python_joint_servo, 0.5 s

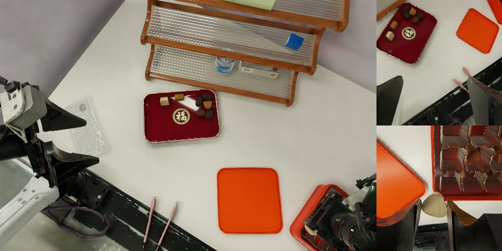R joints 0 81 61 -57 3 6, 247 -316 113, 22 -5 -97, -16 -99 2, 33. L joints -2 35 69 -68 35 5, 135 213 319, 70 -56 -44, -50 -83 24, 86. Camera 150 -2 761, 23 14 -96, 51 -86 0
right.servo_j([-0.007, 1.409, 1.060, -1.000, 0.052, 0.111])
right.gripper.move(0.033)
left.servo_j([-0.032, 0.612, 1.204, -1.180, 0.612, 0.091])
left.gripper.move(0.086)

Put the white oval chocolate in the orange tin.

right.servo_j([-0.093, 1.391, 1.031, -1.006, 0.008, 0.027])
right.gripper.move(0.026)
